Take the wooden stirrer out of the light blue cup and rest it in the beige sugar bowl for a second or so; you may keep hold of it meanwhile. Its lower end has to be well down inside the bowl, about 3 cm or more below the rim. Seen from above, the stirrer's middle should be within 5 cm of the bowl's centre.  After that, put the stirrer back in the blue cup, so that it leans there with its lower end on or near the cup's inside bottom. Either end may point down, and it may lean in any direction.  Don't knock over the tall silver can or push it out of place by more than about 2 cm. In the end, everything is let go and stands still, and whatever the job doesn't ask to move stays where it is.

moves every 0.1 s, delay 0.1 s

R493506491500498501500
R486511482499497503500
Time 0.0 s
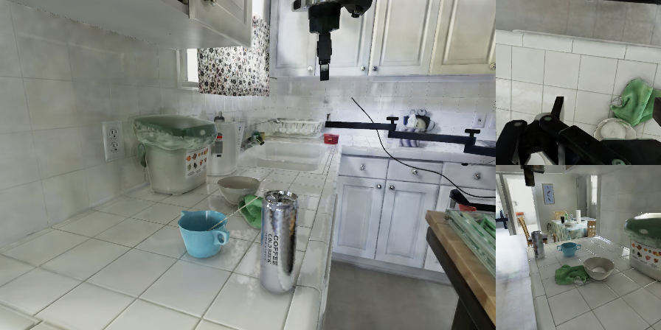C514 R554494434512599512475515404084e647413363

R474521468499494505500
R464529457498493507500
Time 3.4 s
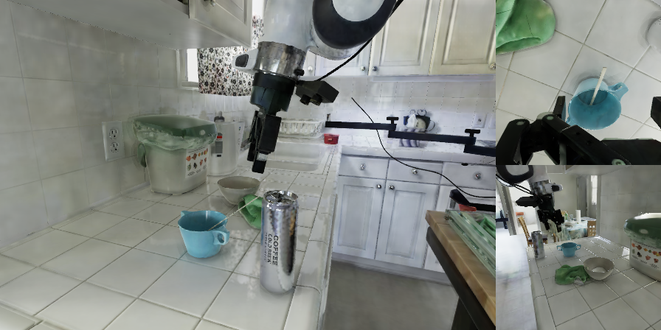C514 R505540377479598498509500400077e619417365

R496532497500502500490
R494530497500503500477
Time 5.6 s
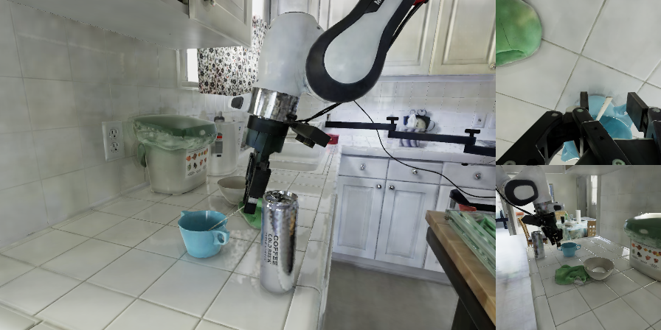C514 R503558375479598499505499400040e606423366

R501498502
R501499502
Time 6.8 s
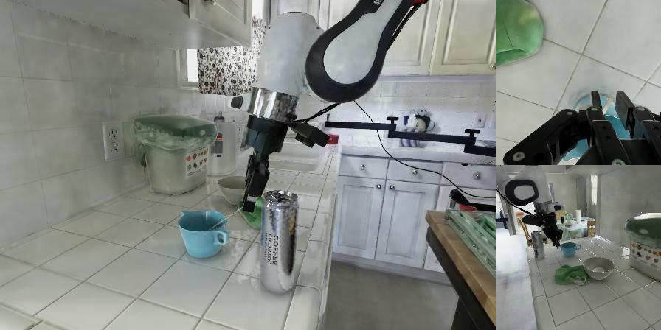C514 R503558376479598499505500400014e606423366

R502499500500500500491
hold
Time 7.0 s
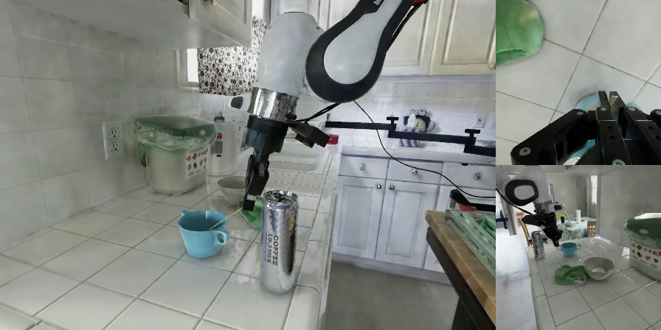C514 R503558376479598499505500400005e606423366

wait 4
R502500500
hold
R505487500
R507474500
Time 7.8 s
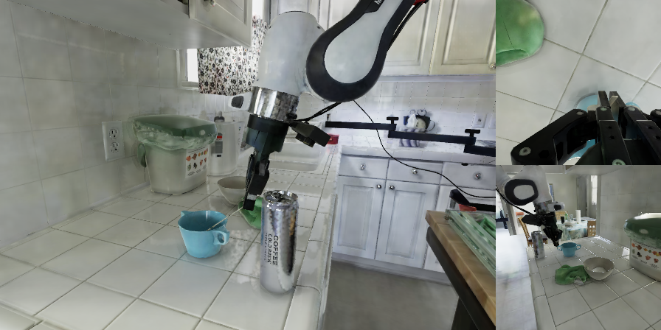C514 R503557376479598499505500400005e607422366

R513454501500500499496
R518439502
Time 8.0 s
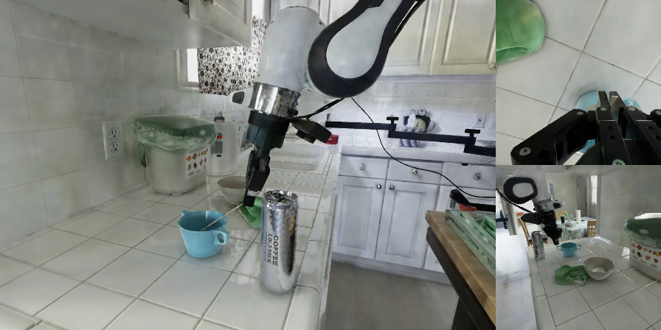C514 R503554376478598499505500400005e609421366

R522433515500500496496
R524433527500500495496
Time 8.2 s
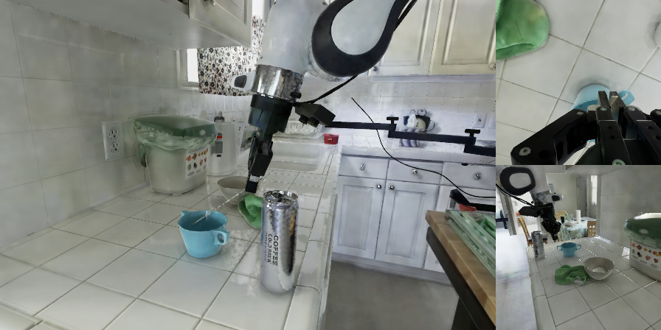C514 R504546376479598499504500400005e615419365

R523451552500500493496
R518468572500498492496
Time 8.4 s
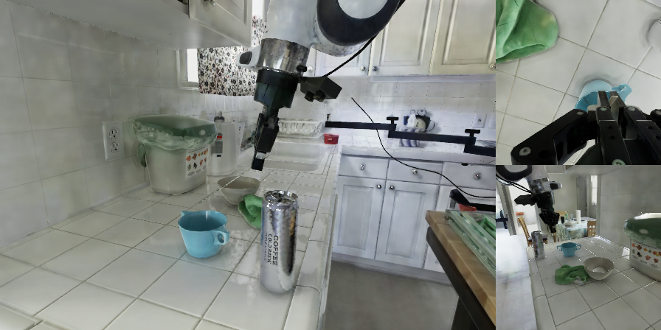C514 R508536380481598500503500400005e623416364

R512484586500498491496
R507493592500497490496
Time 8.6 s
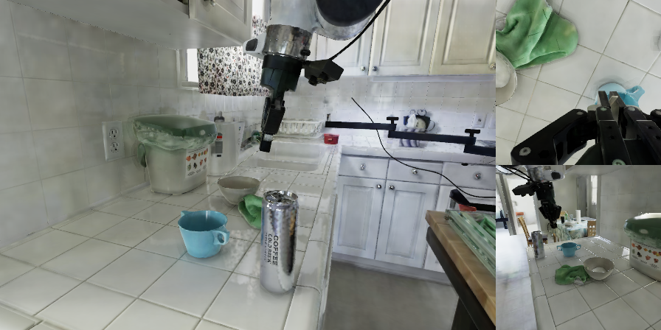C514 R512530391484599500502500400005e627415365

R503498592500497490496
R499501591500497490496
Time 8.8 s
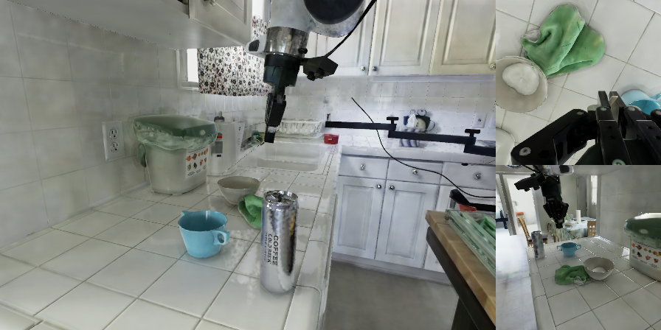C514 R515528405487599500502501400005e627415368

R496507586500497490496
R495511583499496490496
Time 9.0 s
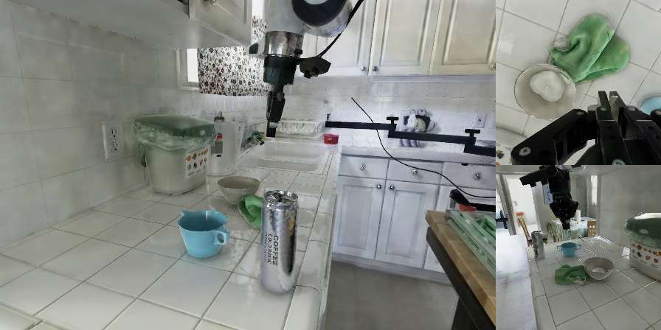C514 R518527419491600501501501400005e623416371

R493522563499496492496
R491531547499496494496
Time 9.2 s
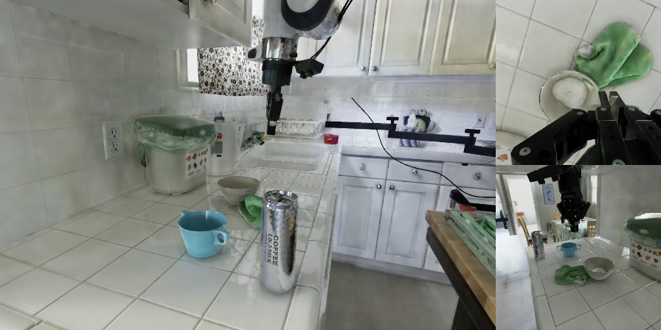C514 R519528431495600501501501400005e619418374

R490527525499496495496
R489519511499496497496
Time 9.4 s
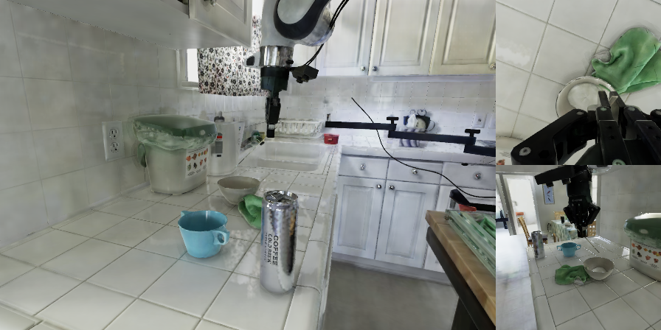C514 R519531437498600501502501400005e615420377

R489509505499497498496
R490503504499497499496
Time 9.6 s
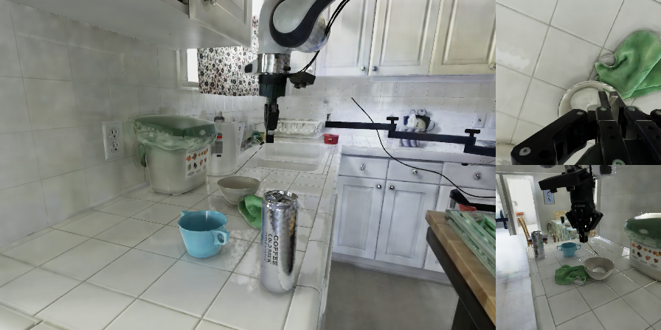C514 R519535439499600501502501400005e612422378

R491501503499497499496
R492502503499497499496
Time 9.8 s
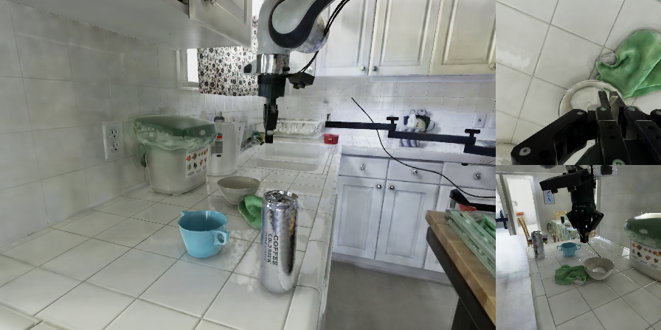C514 R518534439499600501502501400005e612422378

R494503502499498499496
R496504501
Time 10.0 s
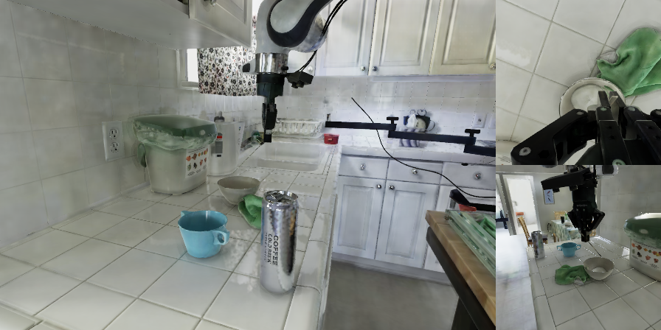C514 R517534439499600501504501400005e611422379

R498503501
hold
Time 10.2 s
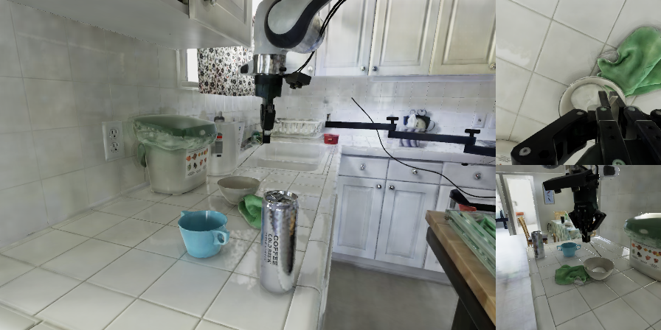C514 R517535439500600501504501400005e610423379

hold
R501498499
